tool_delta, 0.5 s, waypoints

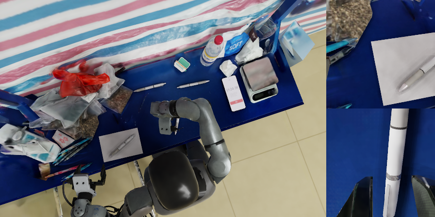R 57 1144 102, 43 90 -7, -89 44 14, 24. L -261 998 -104, 2 58 81, 100 -6 1, 82. Camera 1182, 0 99 11, 100 0 0

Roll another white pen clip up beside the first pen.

R508494483479501501501 L500500500500500500500
